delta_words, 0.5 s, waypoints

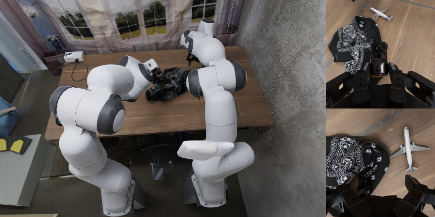R 209 973 897, -7 99 -9, 90 2 -43, 85. L -25 920 725, 51 82 27, 44 1 -90, 34. Camera 1129, -1 86 51, 100 1 0

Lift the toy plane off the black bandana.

R right 72 down 32 away 28 tipnear 1 ccw 9 tipright 1 open 1 L right 51 up 8 away 2 tipnear 1 ccw 5 tipright 1 close 34
